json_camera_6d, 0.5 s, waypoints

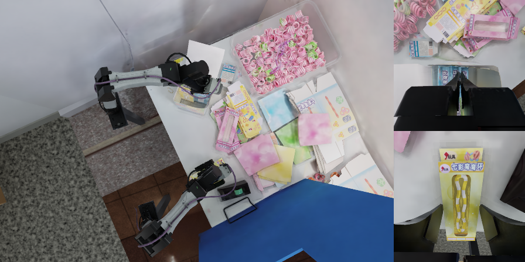R 57 216 1233, 38 -16 91, 50 87 -6, 76. L 46 -176 1100, 68 24 69, -27 96 -7, 2. Camera 1284, 0 -7 -100
{"right": {"position": [0.057, 0.216, 1.233], "rotation": [0.778, -0.472, -0.414, 0.496, 0.866, -0.056], "gripper": 0.076}, "left": {"position": [0.046, -0.176, 1.100], "rotation": [0.680, 0.140, -0.719, -0.272, 0.960, -0.070], "gripper": 0.002}}

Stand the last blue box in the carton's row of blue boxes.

{"right": {"position": [0.053, 0.218, 1.235], "rotation": [0.778, -0.474, -0.413, 0.498, 0.866, -0.055], "gripper": 0.075}, "left": {"position": [0.042, -0.177, 1.101], "rotation": [0.684, 0.143, -0.715, -0.263, 0.963, -0.060], "gripper": 0.013}}
